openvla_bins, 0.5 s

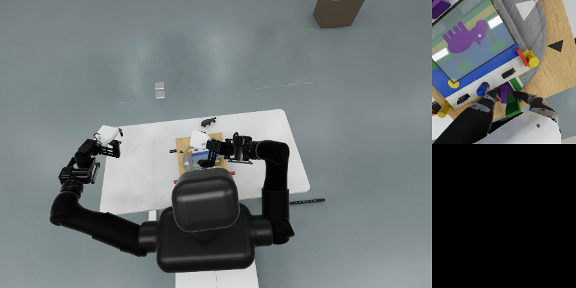R -87 7 1143, -1 18 98, -94 -35 6, 22, tips -3 144 197, -3 170 212, -20 118 166, -41 123 160, -62 131 156. L -485 -25 1142, 23 20 95, 12 -98 18, 26, tips 13 119 201, 14 165 216, 27 115 170, 49 119 164, 70 124 158. Camera 1151, -1 -49 -87

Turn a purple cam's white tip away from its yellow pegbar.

128 128 128 128 127 119 0 128 131 126 127 121 127 128 128 128 128 128 128 128 128 128 128 128 128 128 128 128 80 128 128 128 128 128 128 128 128 128 128 128 128 128 128 128
